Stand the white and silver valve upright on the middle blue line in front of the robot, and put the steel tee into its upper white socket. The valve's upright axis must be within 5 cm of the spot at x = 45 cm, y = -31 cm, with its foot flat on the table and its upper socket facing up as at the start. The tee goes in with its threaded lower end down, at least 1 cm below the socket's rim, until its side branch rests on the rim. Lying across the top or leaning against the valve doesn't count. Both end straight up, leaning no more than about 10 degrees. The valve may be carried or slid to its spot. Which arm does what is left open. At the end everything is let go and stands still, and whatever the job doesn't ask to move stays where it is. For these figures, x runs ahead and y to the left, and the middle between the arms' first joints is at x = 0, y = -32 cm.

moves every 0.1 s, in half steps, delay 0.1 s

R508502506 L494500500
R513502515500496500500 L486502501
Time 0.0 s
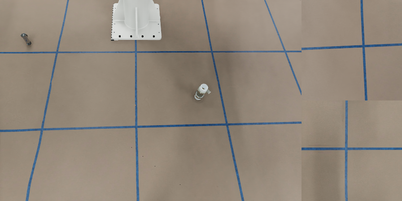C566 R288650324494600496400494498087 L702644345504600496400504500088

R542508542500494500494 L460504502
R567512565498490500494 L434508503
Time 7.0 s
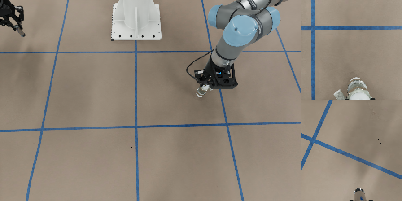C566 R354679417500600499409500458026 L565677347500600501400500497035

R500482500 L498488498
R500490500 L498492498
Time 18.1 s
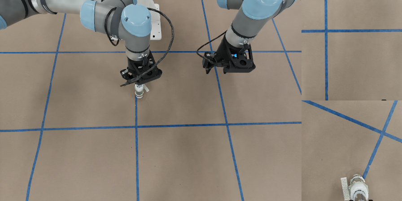C566 R496673347500600500409500458026 L568657349500600500400500497065

R500518500
R500514500
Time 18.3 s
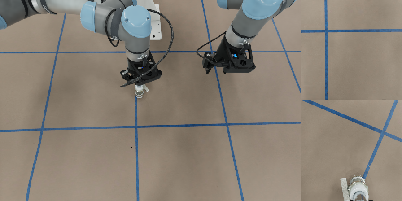C566 R496674347500600500409500458026 L568657349500600500400500497065

R502510500
R502508502
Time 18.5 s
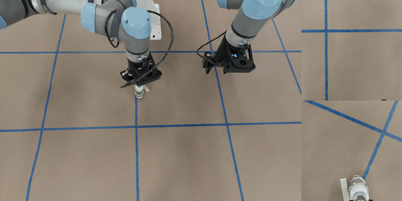C566 R496674347500600500409500458026 L568657349500600500400500497065

R502506502
R500506502
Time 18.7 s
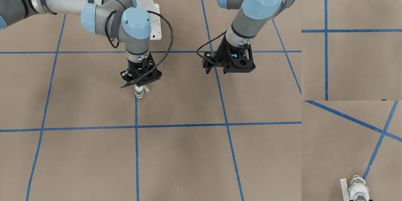C566 R496674347500600500409500458026 L568657349500600500400500497065

R500506502
R500506502
R500506502
R500504500
R500504500
R500504500
R500504502
R500504502
R500504502
R498504502500500502526
R498504502500500502526
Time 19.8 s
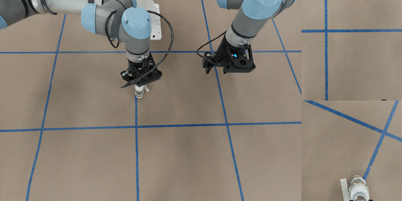C566 R496674347500600500409500458026 L568657349500600500400500497065

R500504502500500500526
R500504500500500500526
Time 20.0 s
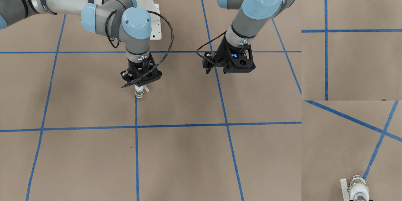C566 R496674347500600500409500458026 L568657349500600500400500497065

R500502502500500500525
R500502500500500500510
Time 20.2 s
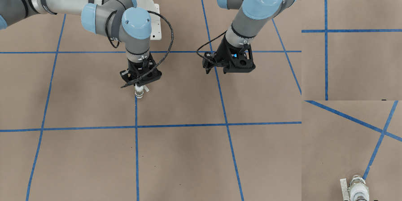C566 R496675347500600500409500458052 L568657349500600500400500497065

R500496500
R500492500
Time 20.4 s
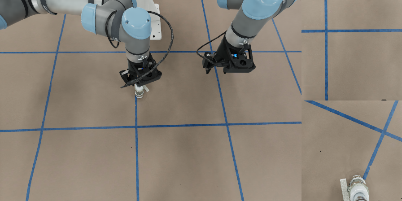C566 R496675347500600500409500458052 L568657349500600500400500497065

R500470500
R502450500
R502420498
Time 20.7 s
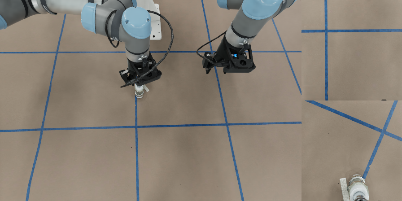C566 R495673347500600500409500458052 L568657349500600500400500497065

R504398498
R502392498
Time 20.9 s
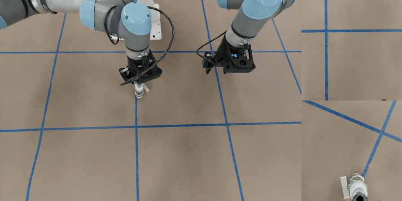C566 R495668347500600500409500458052 L568657349500600500400500497065

R502394498
R502416498
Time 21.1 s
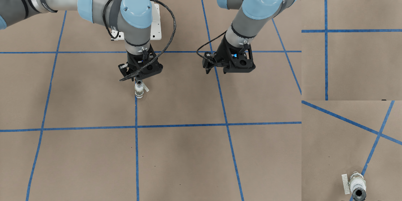C566 R495662347500600500409500458052 L568657349500600500400500497065

R502436500
R502458500
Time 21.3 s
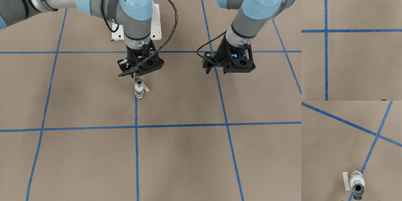C566 R495657347500600500409500458052 L568657349500600500400500497065

R502474500
R502486498
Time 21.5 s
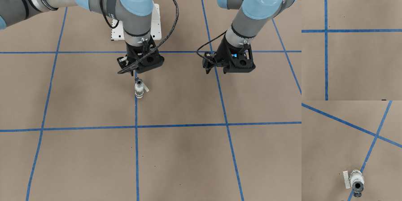C566 R495655347500600500409500458052 L568657349500600500400500497065

R502492498
R502496498
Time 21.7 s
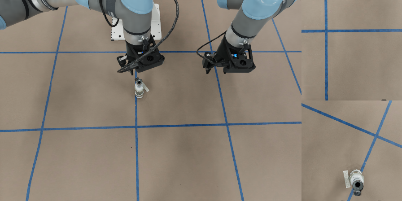C566 R495654347500600500409500458052 L568657349500600500400500497065

hold
hold
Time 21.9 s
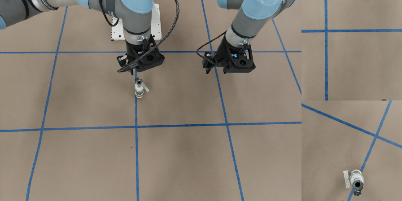C566 R495654347500600500409500458052 L568657349500600500400500497065

hold
hold
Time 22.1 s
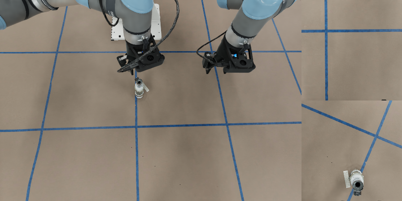C566 R496654347500600500409500458052 L568657349500600500400500497065

hold
hold
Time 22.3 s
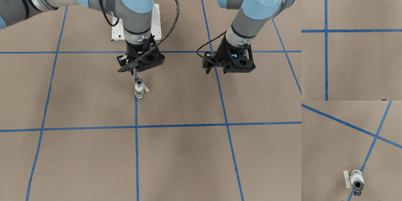C566 R496654347500600500409500458052 L568657349500600500400500497065

hold
hold
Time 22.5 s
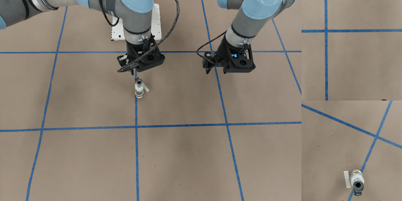C566 R496654347500600500409500458052 L568657349500600500400500497065

hold
hold
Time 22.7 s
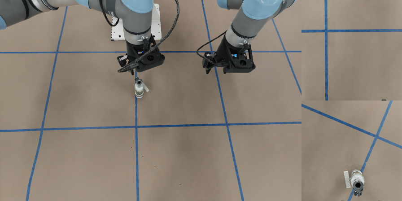C566 R496654347500600500409500458052 L568657349500600500400500497065

hold
hold
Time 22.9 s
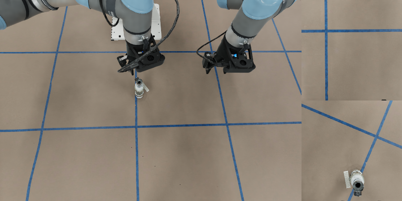C566 R496654347500600500409500458052 L568657349500600500400500497065

done
